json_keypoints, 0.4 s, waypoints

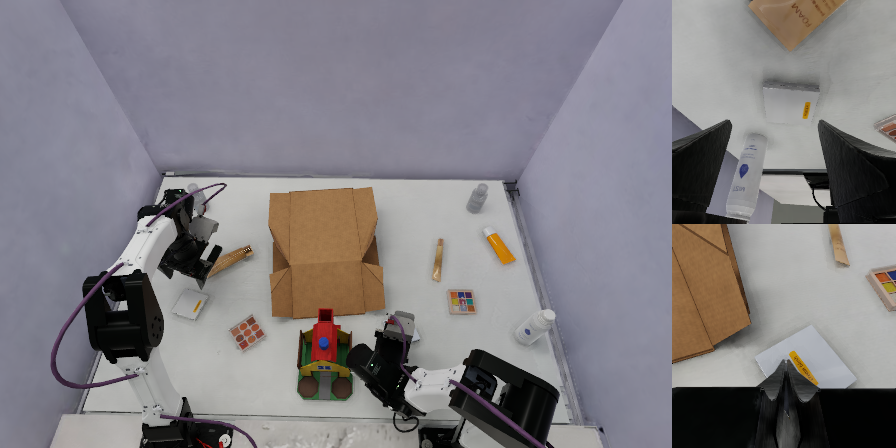R 253 -162 36, 93 -22 -29, -23 -97 1, 0. L 359 366 75, 7 9 -99, -29 -95 -11, 84. Camera -86 -35 980, 56 2 -83, 2 -100 -1
{"right": {"points": [141.0, -134.9, 70.4, 255.0, -152.1, 35.7, 250.4, -171.5, 35.9]}, "left": {"points": [350.4, 354.8, 194.3, 343.8, 316.2, 69.5, 373.7, 415.4, 80.7]}}

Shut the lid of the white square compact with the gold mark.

{"right": {"points": [143.2, -130.0, 68.4, 255.5, -143.5, 27.2, 251.4, -163.1, 27.3]}, "left": {"points": [349.9, 356.7, 203.0, 342.4, 314.7, 79.3, 373.6, 414.1, 87.8]}}
